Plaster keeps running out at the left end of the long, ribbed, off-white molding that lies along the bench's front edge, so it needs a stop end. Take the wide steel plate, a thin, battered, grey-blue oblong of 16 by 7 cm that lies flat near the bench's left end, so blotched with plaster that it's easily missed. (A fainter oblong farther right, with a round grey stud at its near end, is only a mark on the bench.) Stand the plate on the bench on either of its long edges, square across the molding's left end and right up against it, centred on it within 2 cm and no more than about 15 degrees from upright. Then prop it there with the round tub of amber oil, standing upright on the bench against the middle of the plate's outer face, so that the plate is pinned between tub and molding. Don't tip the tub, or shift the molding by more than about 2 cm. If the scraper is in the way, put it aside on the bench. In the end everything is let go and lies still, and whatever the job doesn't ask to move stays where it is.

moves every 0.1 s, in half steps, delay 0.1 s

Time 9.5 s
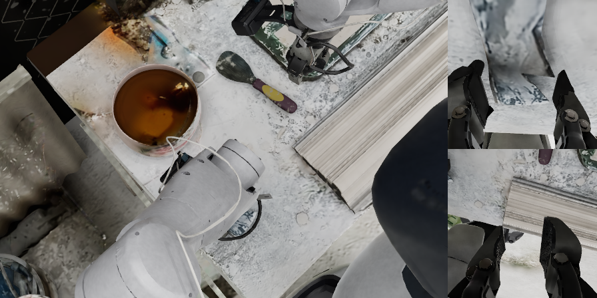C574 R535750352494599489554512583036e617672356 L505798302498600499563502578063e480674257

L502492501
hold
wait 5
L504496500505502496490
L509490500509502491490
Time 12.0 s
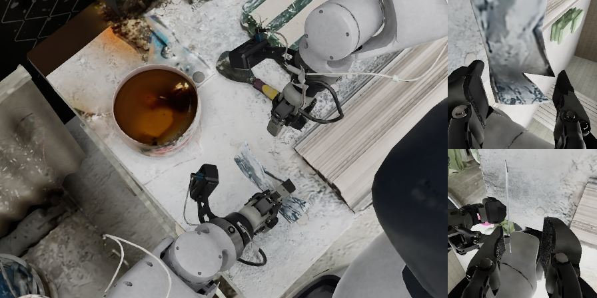C574 R524754327468590470564544563036e621684359 L530770303561555557542416535063e459681221

R487524461490506506500 L502494501506500494490e493518483
R486534467494504503500 L494498503
R486538475e477508501 L492500502
R489534478e475500500 L492498502
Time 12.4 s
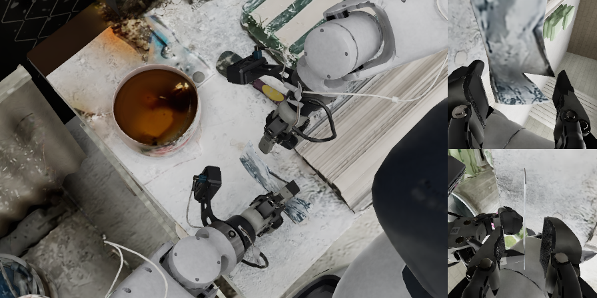C574 R520760321463587467564549559036e620688360 L531770303563552558540415533063e458683219

R491528486 L492498502
R492518494 L492498502
R496518495 L495500502
R495516497
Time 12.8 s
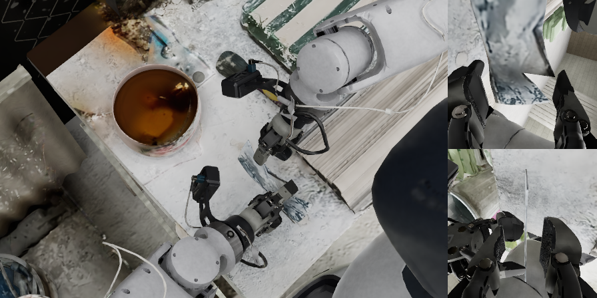C574 R519764319463587467564549559036e616688360 L530770304562552559540414533063e458683218

R496516495
R496514495
R496514495e488492498
R495514497e488490498
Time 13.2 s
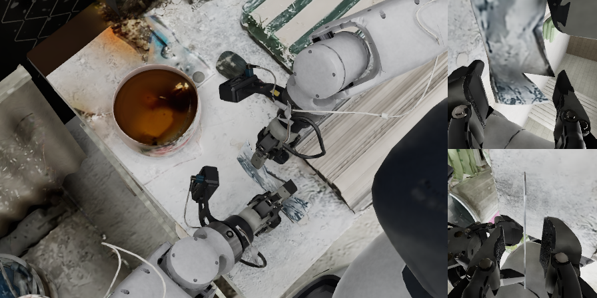C574 R518766317464587467564549559036e615689360 L530770304562552559540414533063e458683218

R496512500
R496506500
hold
hold
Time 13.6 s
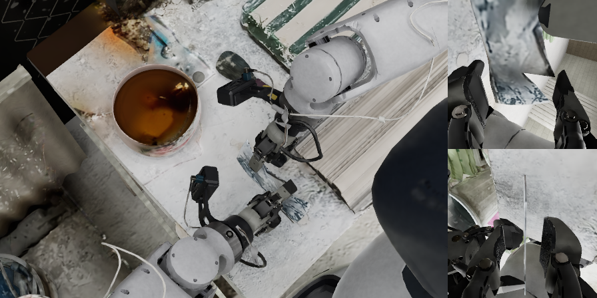C574 R517767317464587467564549559036e613688360 L530770304562552559540414533063e458683218

hold
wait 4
R500500500498500499464
R500500500500500500464
R502500501500500500477
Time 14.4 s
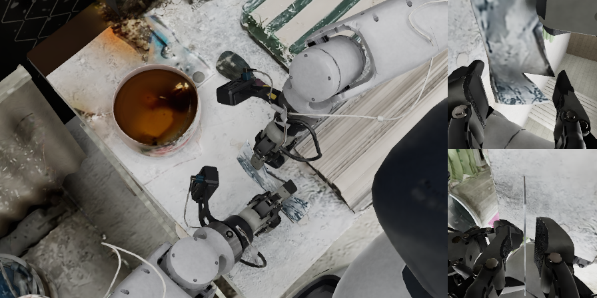C574 R517768317464587467565549559003e613688360 L530770304562552559539414533063e458683218

hold
hold
hold
hold
L501500498500500500519
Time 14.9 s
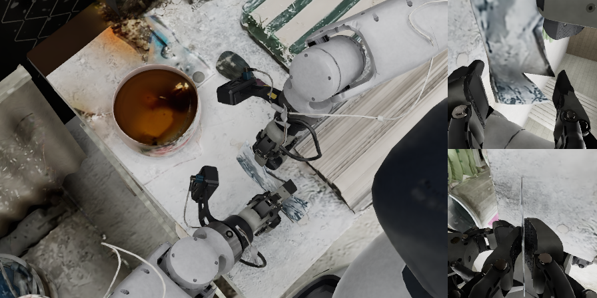C574 R517768318464587467565549559002e613688360 L530770304562552559539414533063e458683218

L501500498500500500519
L500500500500500500515
hold
hold
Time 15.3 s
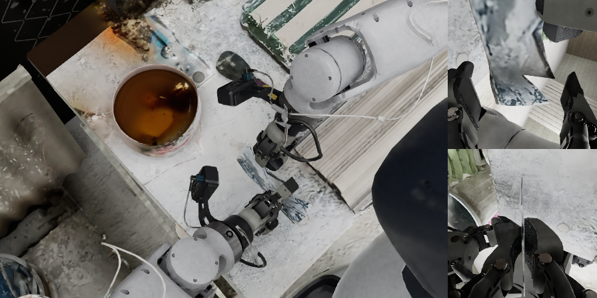C574 R517768317464587467564549559002e613688360 L530770304562552559539414533079e458683218

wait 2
L495494493
L487488486
R513506505505500496498 L466482482496498503500
R527514510506500492498 L450478483495496504500
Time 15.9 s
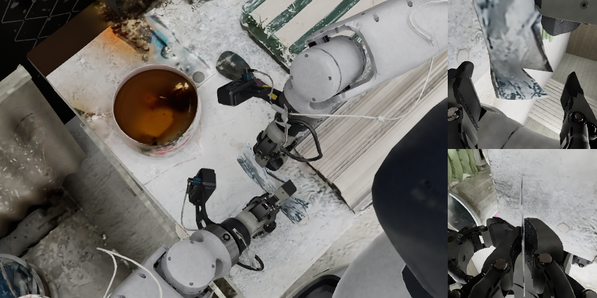C574 R518768318465588468565548559002e614688360 L527768301562553558540415535079e458681215

R537520511510500489498 L436482502492492507491
R543522514511500488498 L430492517485492510491
R536518510509498491498 L438494524487492511494
R534518509507498490498e502476496 L440494527489492512490e502492496
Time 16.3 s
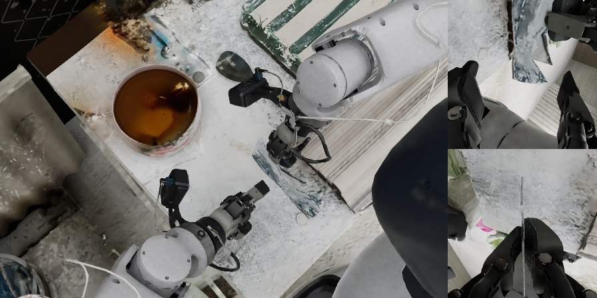C574 R525772320471592474568539562002e615686360 L514766302555561557542421544071e458676210

R538520509508500489498e497472496 L439498529486494513491e502496505
R537518511510500489498 L435496533487492511494
R538518509510498489498 L433496532487492511489
R537520511510498489498 L436498532485492512490
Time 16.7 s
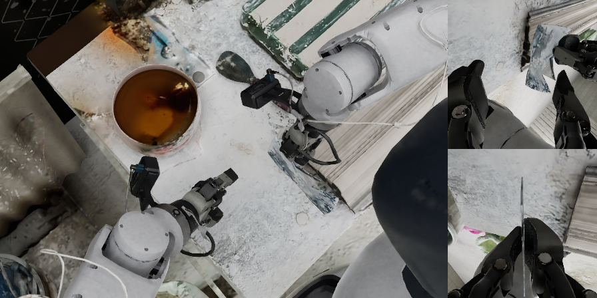C574 R533776322478596480571529565002e615683359 L501766307547571552546430555059e459674212

R537520511510500489498 L437498534484492514494
R540520510511500488498e492472494 L440500536484494514493
R542520511511500488498e486466493 L439502538484492514494e506498540
R535516512510498489498 L448504534486492513500e505504534
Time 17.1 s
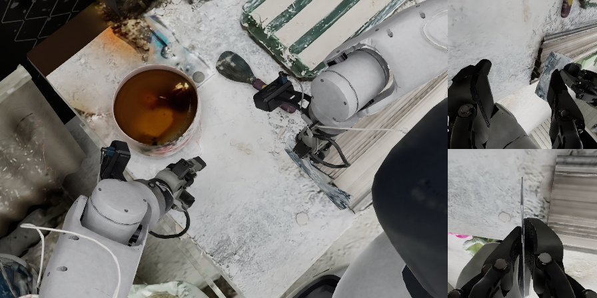C574 R541780325486598487573519566002e615681359 L487767313536582545547443567049e461671219

R526514507506498492498 L456510540484492514500
R522512505506498494498 L455520546480492517500
R517508502505500496498e482470491 L470514539487496511500
R507504499e479462489 L470516536485494512500
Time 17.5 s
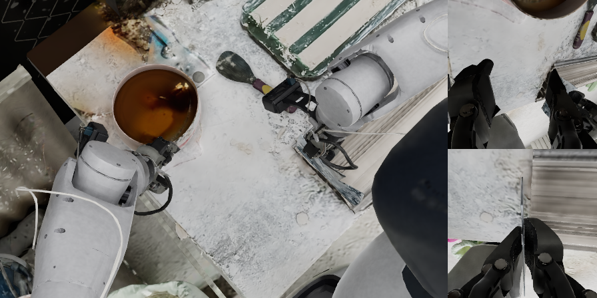C574 R545782326490599490574514566002e614677358 L478769320526589537548455575048e463672229

R503500504 L463520539481490515500
L473516538485494512500e520518556
L478516529488496510500e517522545
Re483472489 L481514528489494508500
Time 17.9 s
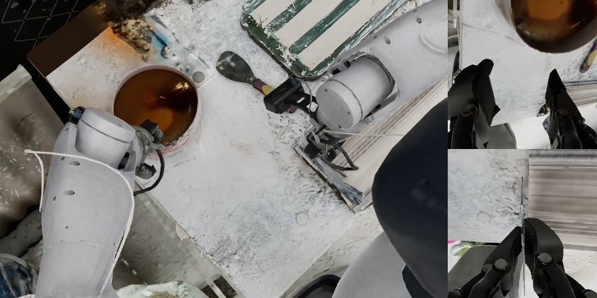C574 R545782326491599492574513567002e611673356 L470773326516595527546469583048e467674239

Re480468487 L484512526489496508500
R502500505 L489510521492498507500
L491510518494498506500
L495508513495498504500
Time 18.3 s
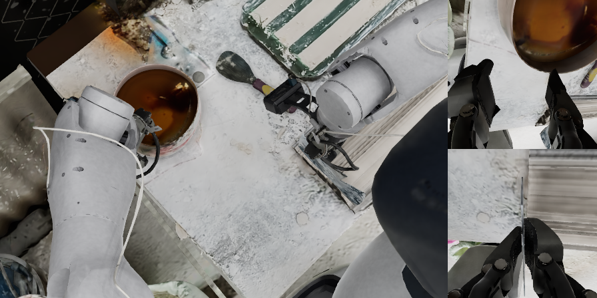C574 R545782326491599492573512567002e609670355 L466774330511597522544476586048e470677246

Re484474487 L497506510495500504500
Re481470485 L497506510495500504500
R502498505 L496506512495500504500
L496506512494500503500
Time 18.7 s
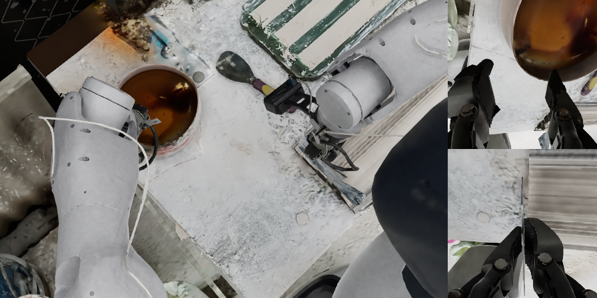C574 R545782326491599492573512567002e608668354 L465775332508598519544480588048e472678249

L497506510
L501504507
Re490488493 L503502504
Re492490494 L504500505
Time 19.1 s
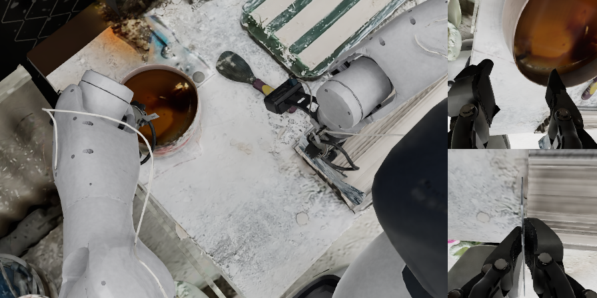C574 R545782326491599491573513567002e608667354 L464776332507598517543482588048e474679251

L506502506
L507502504
L507502504
L504500502
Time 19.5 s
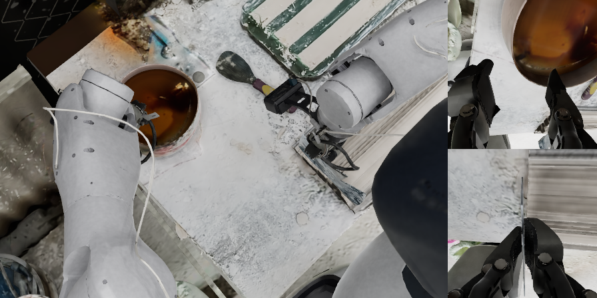C574 R545782326491599492573512567002e607666353 L464776333507598517544482588048e474679252

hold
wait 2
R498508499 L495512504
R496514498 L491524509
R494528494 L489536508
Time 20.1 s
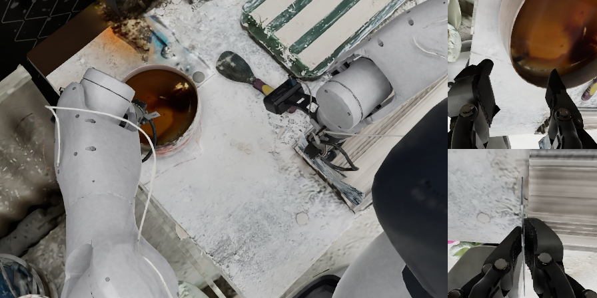C574 R545783326491599492573513567002e606667353 L463778334507598517544482588048e475681253

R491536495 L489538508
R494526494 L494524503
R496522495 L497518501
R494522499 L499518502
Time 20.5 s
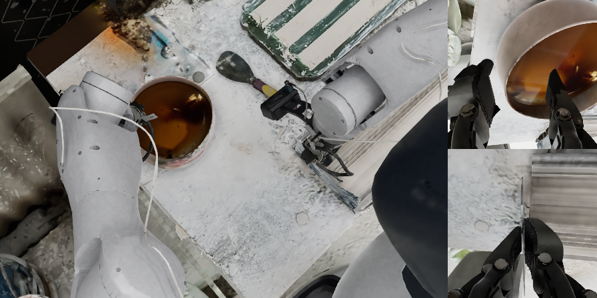C574 R544789326491599492573512567002e603670354 L462783335507598517544482588048e476686255

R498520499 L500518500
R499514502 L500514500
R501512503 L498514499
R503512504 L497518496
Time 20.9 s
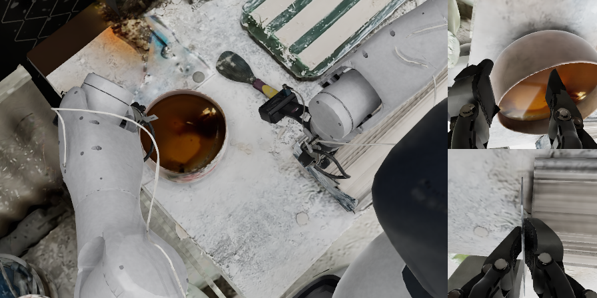C574 R543791325491599491573513567002e601672354 L462785336507598518544481588048e476688256

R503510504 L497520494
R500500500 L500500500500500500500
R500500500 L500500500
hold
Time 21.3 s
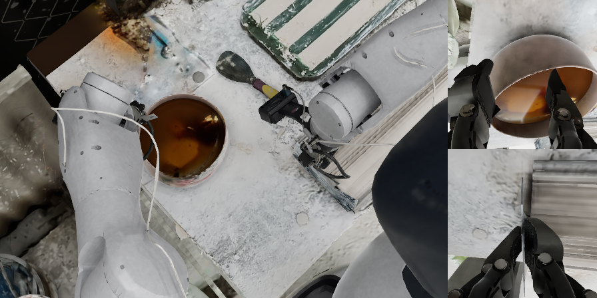C574 R544792325491599491573513567002e601673354 L462785336507598518545481587048e477688256

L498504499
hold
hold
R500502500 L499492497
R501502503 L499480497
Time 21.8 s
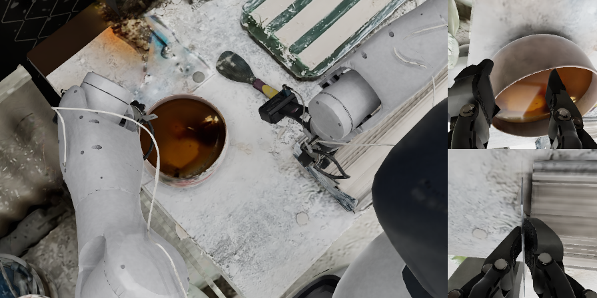C574 R544792325491599492573513567002e601673354 L462785336507598518545481587048e476686255

R503506504 L513468480500502500500
R503508504 L520464463500504500500
R503510504 L530476448499508497500
R505510503 L535488442499510497500
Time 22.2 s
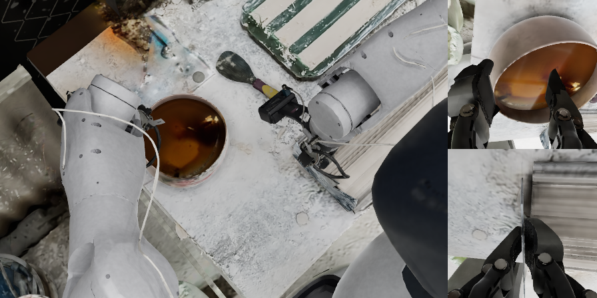C574 R543793326490599491573513567002e601673355 L467780330507598517549482585048e473680251

R505510503 L531496451500508500500
R505510503 L524504463500506500500e478494465
R505510503 L520510467e479504471
R505510503 L511508479
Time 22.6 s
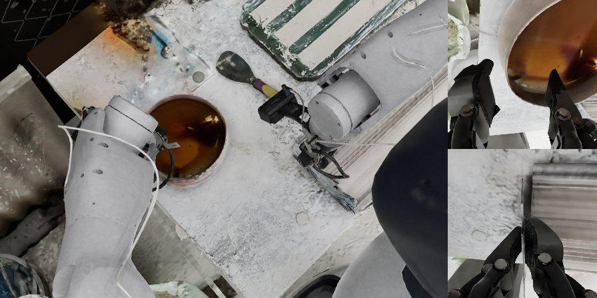C574 R543793326490599491573513567002e601673355 L473781322507598516554483582048e469677245

R506510501 L503514490
R506510501 L496520498
R506510501 L496520498
R506510501 L496516500
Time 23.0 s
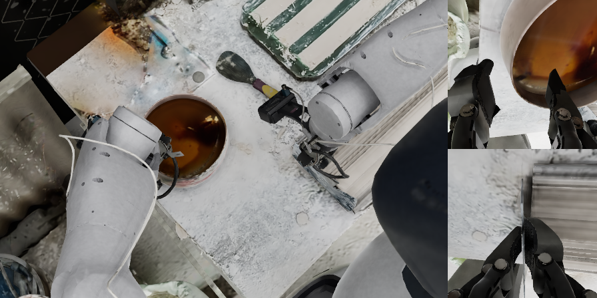C574 R543793326490599491573513567002e601673355 L473785320508598516553482583048e468679244

R506510501 L497514501
R506510501 L500514500
R506510501 L500512500
R506508501 L500510500
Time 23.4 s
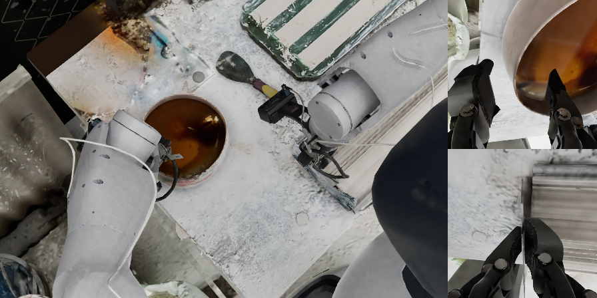C574 R543793326490599491573513567002e601673355 L473788320508598516553482583048e468680244

R506508501 L500510500
R506510501 L500510500
R506510501 L497508501
R506508501 L497502501
